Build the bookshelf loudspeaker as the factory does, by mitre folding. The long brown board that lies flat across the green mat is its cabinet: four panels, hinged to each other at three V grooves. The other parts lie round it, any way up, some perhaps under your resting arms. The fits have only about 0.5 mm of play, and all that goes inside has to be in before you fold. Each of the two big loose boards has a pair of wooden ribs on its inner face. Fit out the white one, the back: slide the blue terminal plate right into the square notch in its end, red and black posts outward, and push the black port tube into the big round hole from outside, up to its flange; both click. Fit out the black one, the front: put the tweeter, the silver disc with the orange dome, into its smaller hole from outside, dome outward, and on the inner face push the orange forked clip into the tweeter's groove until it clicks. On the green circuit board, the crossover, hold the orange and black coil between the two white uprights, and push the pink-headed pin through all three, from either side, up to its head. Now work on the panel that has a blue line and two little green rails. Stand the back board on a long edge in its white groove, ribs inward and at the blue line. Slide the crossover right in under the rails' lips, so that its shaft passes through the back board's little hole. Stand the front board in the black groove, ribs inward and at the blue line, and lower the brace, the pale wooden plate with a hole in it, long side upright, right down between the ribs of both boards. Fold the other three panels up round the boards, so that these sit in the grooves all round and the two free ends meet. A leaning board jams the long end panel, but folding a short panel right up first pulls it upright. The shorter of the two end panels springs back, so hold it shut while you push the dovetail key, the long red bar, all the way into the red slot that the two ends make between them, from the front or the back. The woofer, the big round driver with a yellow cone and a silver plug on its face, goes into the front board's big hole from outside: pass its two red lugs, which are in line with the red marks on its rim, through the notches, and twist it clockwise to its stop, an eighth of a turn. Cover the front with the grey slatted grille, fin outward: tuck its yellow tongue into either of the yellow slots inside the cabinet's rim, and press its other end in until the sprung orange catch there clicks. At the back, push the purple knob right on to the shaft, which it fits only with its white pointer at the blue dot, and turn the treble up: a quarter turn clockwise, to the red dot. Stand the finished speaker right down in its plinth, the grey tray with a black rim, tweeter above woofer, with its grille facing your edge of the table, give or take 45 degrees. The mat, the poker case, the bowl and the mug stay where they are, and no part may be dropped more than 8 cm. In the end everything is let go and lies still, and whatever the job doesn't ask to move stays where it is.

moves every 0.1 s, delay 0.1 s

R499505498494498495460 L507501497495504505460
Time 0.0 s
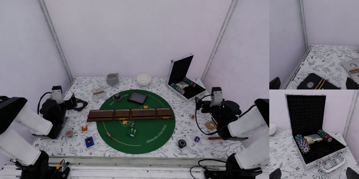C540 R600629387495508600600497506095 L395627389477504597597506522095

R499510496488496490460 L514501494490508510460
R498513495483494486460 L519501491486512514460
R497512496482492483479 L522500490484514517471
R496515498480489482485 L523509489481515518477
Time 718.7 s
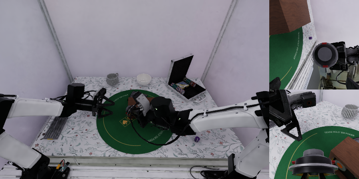C540 R497622353428538558563501578015 L472622358597523501522404481094

R559513500488512482490 L498475517511506501500
R558514499488512483490 L501478518510506502500
R559514498487512483490 L502484520511506502500
R560513497486512483490 L502489520510505503500
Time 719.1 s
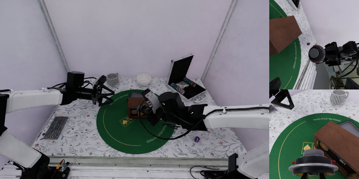C540 R512622354440553560571500570014 L474609368598522501521410462094

R556511497487512484490 L501493517509505502500
R556507497486512485490 L502493516511505502500
R555502497487511487490 L503494515512505502500
R553499497487511488490 L504496514511505502500
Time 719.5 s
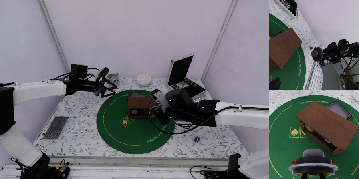C540 R525625354452565559577499563014 L476605374597523501520416450094

R554499495486510489490 L504498514512505502500
R553499492485509489490 L505501514513505502500
R550500491485508489490 L505503512512504502500
R552501490484508489490 L506506511513504502500
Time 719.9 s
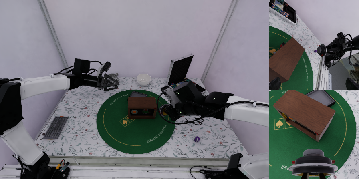C540 R539624355465575556584499554014 L478602380597523501519425436094

R552501488483508490490 L507508510514504502500
R549501488484507491490 L507509509513504502500
R550500486484507491490 L508513509514504502500
R550499485483506491490 L509515507516504502500
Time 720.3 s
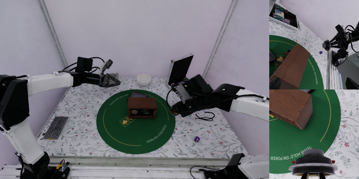C540 R555623356477584549591501542014 L480603384597524501516437424094

R547498485484505492490 L509515506515504502500
R548498484483505493490 L511518506518504502500
R548500481481505493490 L512521507521504501500
R538501481483503494490 L510518505518503501500
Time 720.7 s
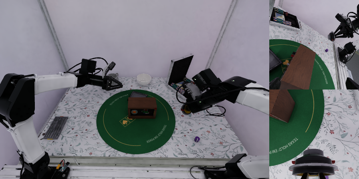C540 R567622356485589542594501533014 L483608386597525501514448416094

R534502481483502494490 L511526503519504501500
R529504481483501495490 L511535500521504501500
R522504482486499496490 L512547497522504502500
R515503484489498497490 L512555493521504502500
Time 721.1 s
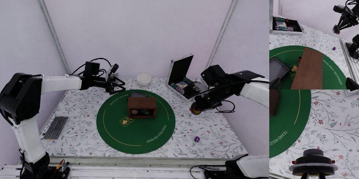C540 R577621355490594534597501526014 L487613387597525502510467406094

R506502484492496498490 L509545494518503502500
R502501485493496498490 L507536494516503501500
R502501487494497498490 L505529495515502500500
R502501488494497498490 L504528494513502500500
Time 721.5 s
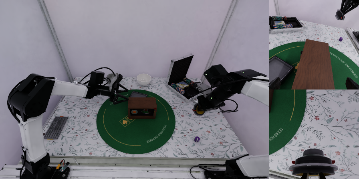C540 R580622354491595531597501525015 L490625385596526502506483402094

R502501489495498499490 L504529492509501501500
R502502491495498499490 L502524494506501501500
R501502494497499499490 L501520494504500501500
R501501497 L500518494503500501500
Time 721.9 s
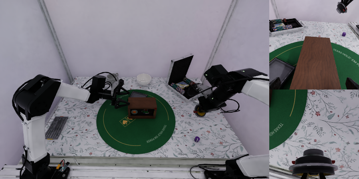C540 R580622352491596526596501527015 L492631384597526503504494400094

L499520493
L499521492500500502500
L499522492500500502500
L499521491
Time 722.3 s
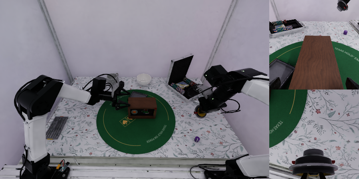C540 R580622351492596525596501528015 L492633384597525504504499400094

L499519492
L498516493
L498513494
L497512494497500502500
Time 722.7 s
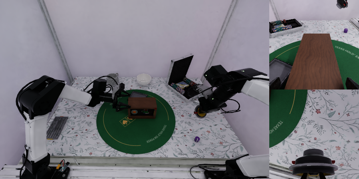C540 R580622351492596525596501528015 L493635383597525504504501400094

L497513494497500502500
L497512495497500502500
L498508497
L499504498
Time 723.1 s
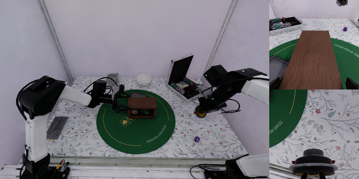C540 R580622351492596525596501528015 L492637382596526504504499400094

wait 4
L504500501500502500500
L507501502
L510502503500503500500
L511500503500504500500
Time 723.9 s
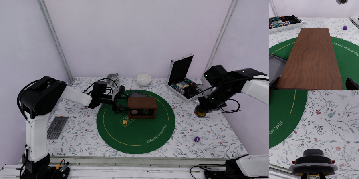C540 R580622351491596526596501528015 L492640382596527503503499400094

L511497503500503499500
L511495503
L510495503
L509494504
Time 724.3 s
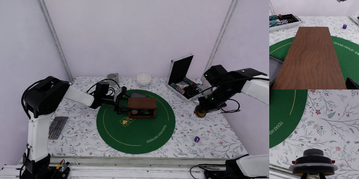C540 R580622351491596526596501528015 L495641382596528501502499400094

L507493504
L505492504
L504491504
L504491504
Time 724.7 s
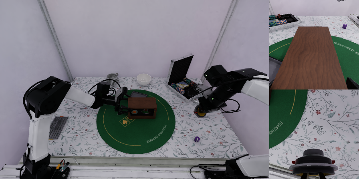C540 R580622351491596526596501528015 L496641382596528501501499400094

L504492503
L502495502
hold
hold
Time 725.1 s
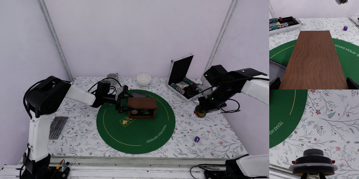C540 R580622351491596526596501528015 L497639383596526501501500400094

hold
hold
hold
hold
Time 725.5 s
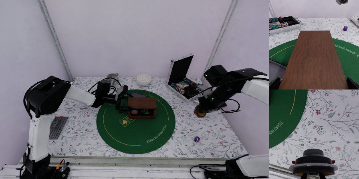C540 R580622351491596526596501528015 L497639383596526501501499400094

L502501499
L505502499
L508502500
L508502500
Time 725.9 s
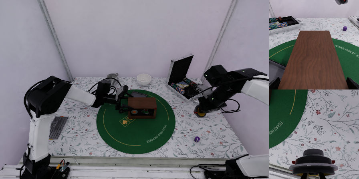C540 R580622351491596526596501528015 L497640383596526500501499400094

L508501501
L508501502
L507500503
L505500503
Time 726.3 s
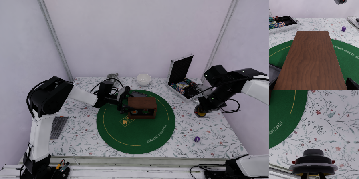C540 R580622351491596526596501528015 L500640382596526498499497400094

L502499504
L501499504
L501499504
L501499504
L501499504
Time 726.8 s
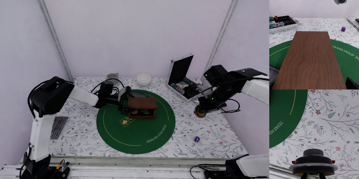C540 R580622351491596526596501528015 L500641382596527498499497400094

L501499503
L500499503
hold
hold
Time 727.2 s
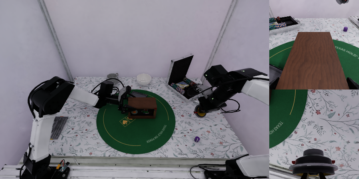C540 R580622351491596526596501528015 L501640383596526500501499400094

L500500500500500500478
L500500500500501500478
L500500500500501500485
L500500500500500500487
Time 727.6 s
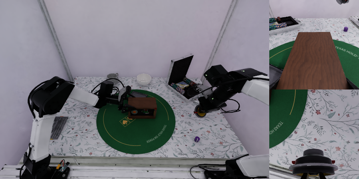C540 R580622351491596526596501528015 L501640383596526500501499400086

L500500500500500500487
L500500499500501500487
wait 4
R487502501503502497490
R475504502506503493490
R462508504510505491490
R459512507513508490490
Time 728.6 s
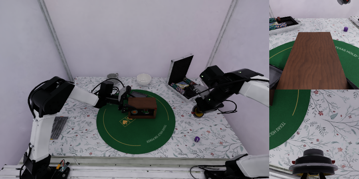C540 R573622350494595529595497530015 L501640383596526500501499400086

R467514511513511490490
R468516513515513492490
R467515514518513493490
R467514513519512495490
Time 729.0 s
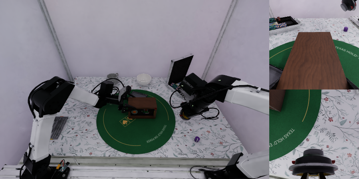C540 R562626350501593537596488526015 L501640383596526500500499400086

R464515514521512497490
R464515515522512498490
R466514514522511499490
R465515513523510501490
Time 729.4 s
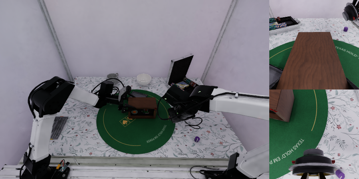C540 R550631351506586550597482519015 L501640383596526500500499400086

R465515513524510503490
R468513513523509504490
R466514513523508506490
R465515513524508508490
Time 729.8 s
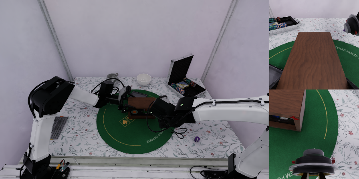C540 R537638352507576565598482510015 L501640383596526500500499400086

R469513511523507507490
R466515510523506509490
R465515510523506511490
R470512510521506510490
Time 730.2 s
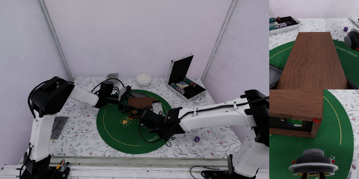C540 R527645354504565576599489505015 L501640383596526500500499400086

R473512516520505510490
R479509520519505509490
R484505521517505508490
R490501522514504505490
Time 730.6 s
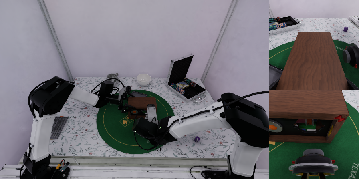C540 R519651357500556583600498501015 L501640383596526500500499400086

R496497523511503502490
R500495523508503500490
R504497520507503497490
R506499517505503496490
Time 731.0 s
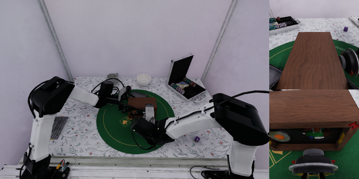C540 R516651362498551586600504501015 L501640383596526500500499400086

R504499514505502496490
R503498514505502496490
R503499515504502496490
R503500516504502496490
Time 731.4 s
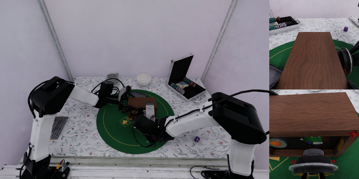C540 R517651364498550586600503500015 L501640383596526500500499400086

R502499513504502497490
R500498510503501498490
R498497507503501498490
R498498506503501498490
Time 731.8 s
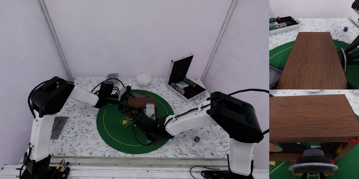C540 R518651366499550587600501500015 L501640383596526500500499400086

R499498506503501498490
R499498506503501498490
R499497506503501499490
R499495506503502499490
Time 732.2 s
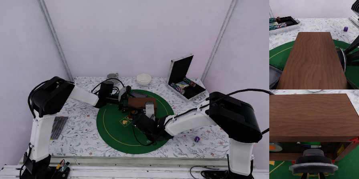C540 R517652366500550587600500501015 L501640383596526500500499400086

R499494505503502500490
R500495503
R502498500
R503501499
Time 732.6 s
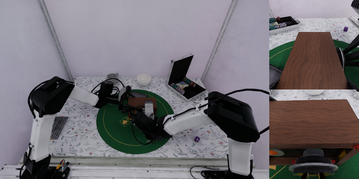C540 R517650368501547588600500499015 L501640383596526500500499400086

R502501499
R501502499
R501502499
R501502499
R501502499
R501502499
R501502499
R501502499
R501502499
R501502499
R501502499
R501502499
R501502499
R501502499
R501501501
R500501504
R501501506
R500502508
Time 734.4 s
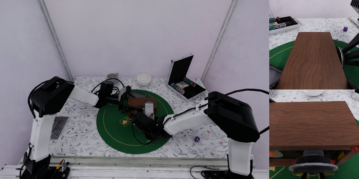C540 R517650368502547588600500498015 L501640383596526500500499400086

R499502509
R497502508
R495500506
R494499504
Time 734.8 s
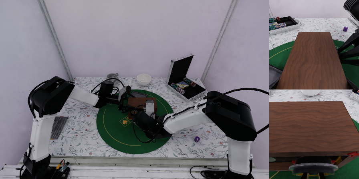C540 R519651370504547588600498497015 L501640383596526500500499400086

R493498503
R493499502
R493499502
R494499502
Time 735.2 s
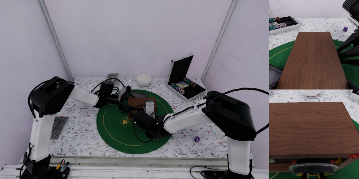C540 R519651371503547588600498497015 L501640383596526500500499400086

R494499502
R495498502
R496498501
R497498501
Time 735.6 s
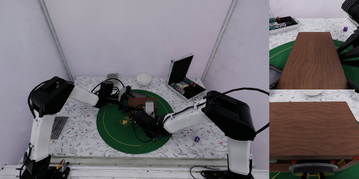C540 R518651371502548588600499499015 L501640383596526500500499400086

R497498501
R498498501
R498498501
R499498500
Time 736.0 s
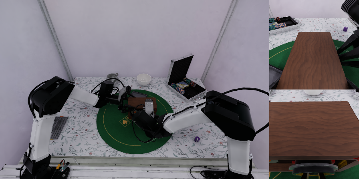C540 R518651371501548588600499499015 L501640383596526500500499400086

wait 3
R500498501501501500490
R499498503
R499498504
R501499505
